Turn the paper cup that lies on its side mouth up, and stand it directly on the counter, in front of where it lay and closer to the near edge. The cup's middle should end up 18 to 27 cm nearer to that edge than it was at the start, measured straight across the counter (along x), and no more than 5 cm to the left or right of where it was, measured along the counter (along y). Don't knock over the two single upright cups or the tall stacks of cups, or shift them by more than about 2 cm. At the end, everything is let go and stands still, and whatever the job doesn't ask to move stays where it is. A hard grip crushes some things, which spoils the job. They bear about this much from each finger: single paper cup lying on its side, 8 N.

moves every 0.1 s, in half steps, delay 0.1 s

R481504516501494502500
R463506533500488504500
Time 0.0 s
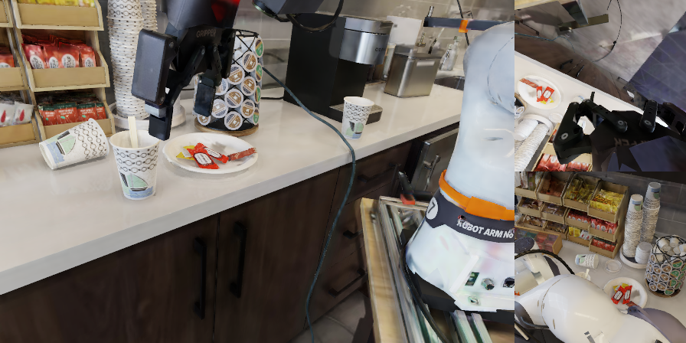C528 R482538342486599505464499407088e603434353

R431512563501476506500
R404516588503466510500
R383520605504458512500
R373522611505452513500
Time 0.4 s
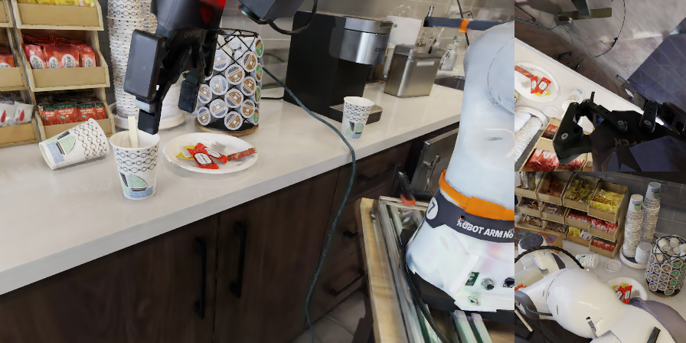C528 R475539349481598502474498403088e598433355

R370524610505446513500
R369526608506442515500
R369526604504438516500
R367526600503438519500
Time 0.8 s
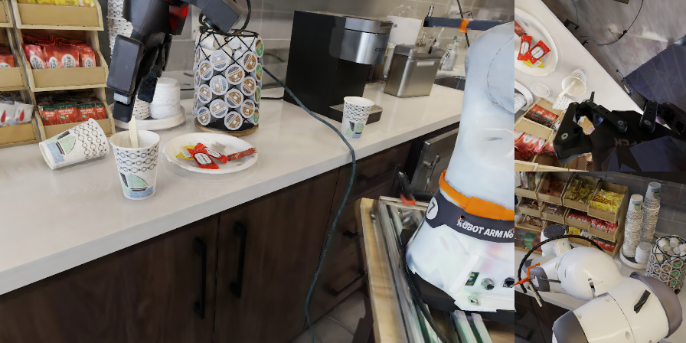C528 R459543365474597499500499400088e584433360

R367526600501436520500
R367526600501436520500
R366528603503436519500
R366528606504438521500
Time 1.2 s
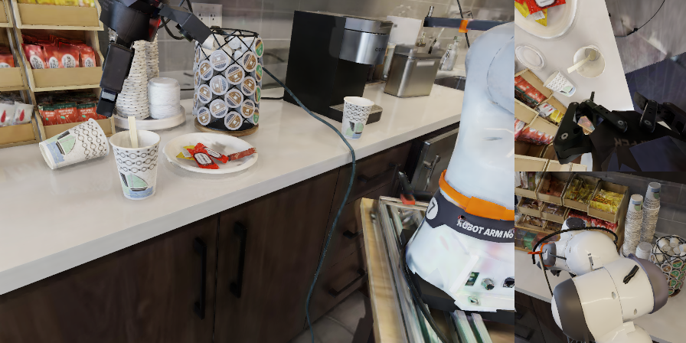C528 R444547380468594490531500405088e568436366

R366534606504440521500
R369536604500440518500
R371540603499444516500
R371542603498446517500
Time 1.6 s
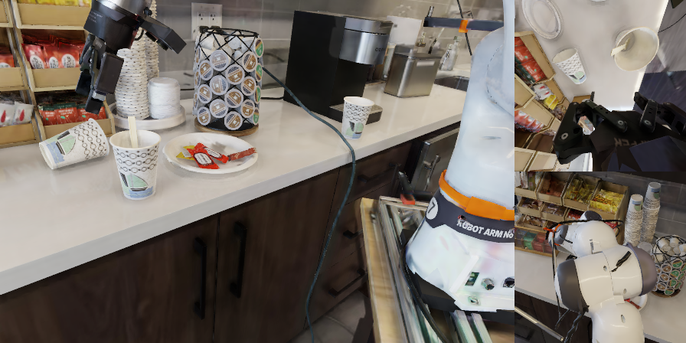C528 R428552396464592483556507418088e552443373

R375552603497456515500
R379562601497462515500
R403564582497474511500
R424562562496484509500
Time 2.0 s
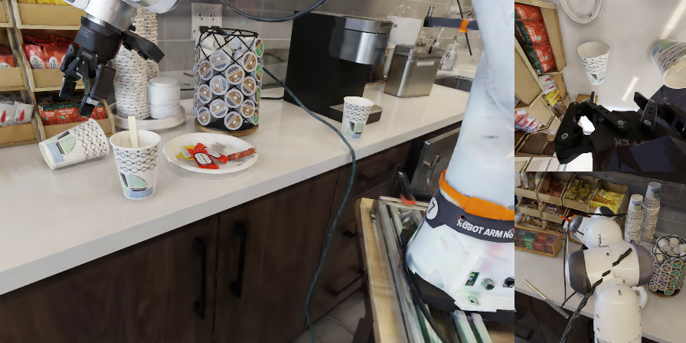C528 R415561411464590476572511431088e539455383

R446538535495490507500
R463512515495494507500
R472492503494496505500
R479482499494496505500
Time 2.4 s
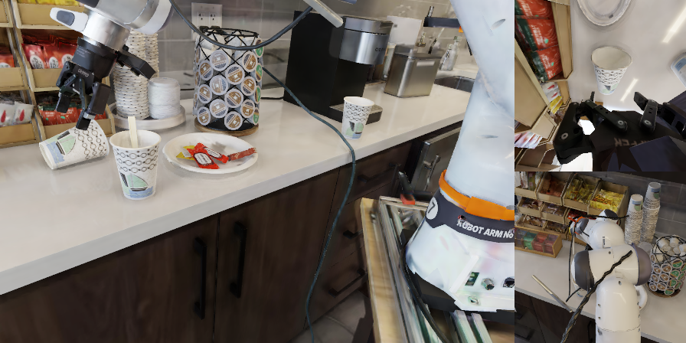C528 R409569417464590475574511434088e532464388

R484480499496496505500
R488484502496498505500
R490490503
R495496503
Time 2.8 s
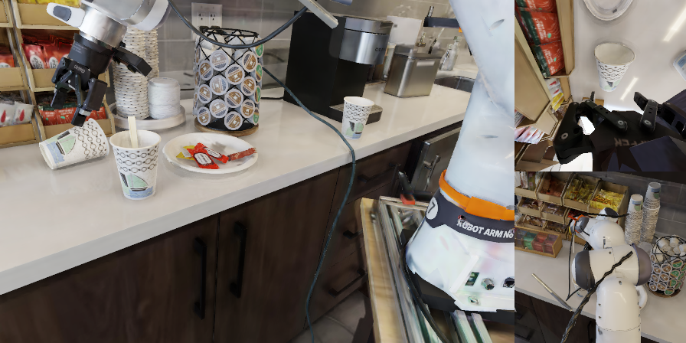C528 R407567417463589474575512434088e531464388

hold
hold
hold
hold
